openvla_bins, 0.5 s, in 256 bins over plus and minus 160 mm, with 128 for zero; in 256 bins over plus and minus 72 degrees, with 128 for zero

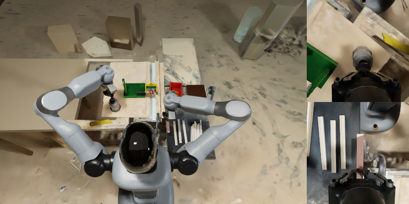R 106 131 1220, -1 47 89, -100 1 -2, 17. L -306 -33 1233, -7 44 90, -80 51 -31, 0. Camera 1215, 2 -51 -86

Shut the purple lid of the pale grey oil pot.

69 68 148 128 128 128 0 129 145 153 128 128 128 0
